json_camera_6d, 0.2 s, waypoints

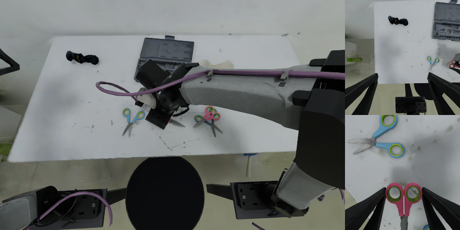R -49 0 542, -28 29 92, 43 -82 38, 62. L -368 -97 293, -3 -9 100, 100 -2 3, 90. Camera 548, 2 -40 -92
{"right": {"position": [-0.049, 0.000, 0.542], "rotation": [-0.862, -0.496, -0.103, 0.425, -0.819, 0.385], "gripper": 0.062}, "left": {"position": [-0.368, -0.097, 0.293], "rotation": [-0.016, -0.996, -0.087, 0.999, -0.019, 0.033], "gripper": 0.090}}

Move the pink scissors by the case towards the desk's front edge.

{"right": {"position": [-0.011, -0.008, 0.534], "rotation": [-0.810, -0.574, -0.121, 0.504, -0.785, 0.360], "gripper": 0.021}, "left": {"position": [-0.368, -0.097, 0.293], "rotation": [-0.016, -0.996, -0.087, 0.999, -0.019, 0.033], "gripper": 0.090}}
